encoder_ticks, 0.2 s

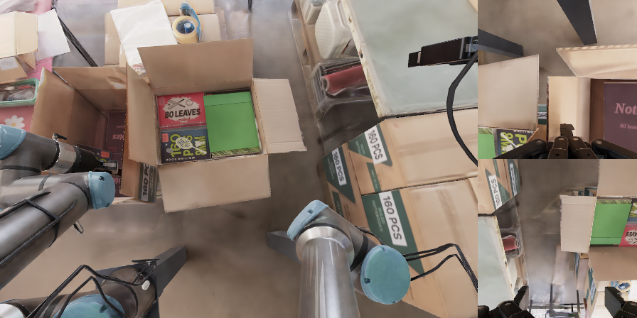R joints 44 -126 110 -94 -69 -42, 377 -367 837, 48 2 -88, 0 100 2, 87. L joints 87 -81 142 -150 -110 3, 355 327 408, -4 -34 -94, 10 94 -34, 0. Camera 162 30 1156, 24 -11 -96, -15 -99 8
2549,613,3300,976,1262,1570,87,3036,1131,3659,344,797,2083,0

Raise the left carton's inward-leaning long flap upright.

2549,613,3300,976,1262,1570,87,2999,1119,3672,330,795,2043,0
